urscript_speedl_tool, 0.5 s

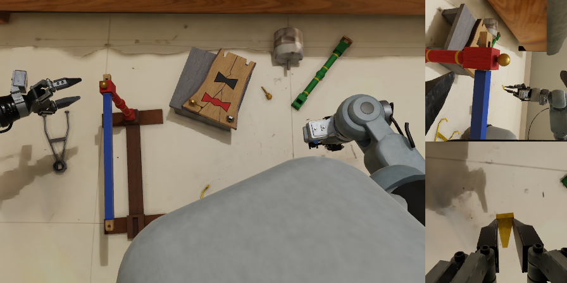R 316 1045 236, 4 100 7, -14 -6 99, 16. L -319 852 319, 83 35 43, 35 -93 10, 101. Camera 1203, 0 98 22, 100 0 0

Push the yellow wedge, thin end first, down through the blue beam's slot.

speedl(in_tool([0.095, 0.036, -0.073, -0.05, 0.31, 0.01]), a=5) # right
rq_move(255) # right
speedl(in_tool([0.002, -0.001, 0.000, 0.00, 0.00, 0.00]), a=5) # left
rq_move(1) # left
